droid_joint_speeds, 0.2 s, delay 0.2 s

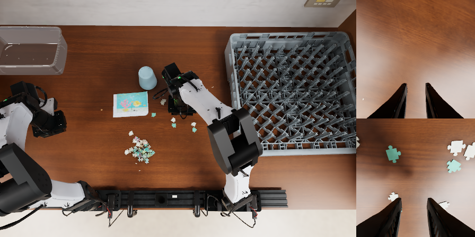R joints 29 115 83 -57 1 30, 328 -69 46, 1 0 -100, -2 -100 0, 32. L joints 27 94 61 -57 -1 7, 245 378 71, 0 1 -100, 35 -94 -1, 24. Camera 32 -45 885, 30 -1 -95, 0 -100 1

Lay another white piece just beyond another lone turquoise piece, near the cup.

[0.11, 0.44, 0.72, -0.28, 0.00, 0.43, 0.65, 0.00, 0.00, 0.00, 0.00, 0.00, 0.00, 0.75]
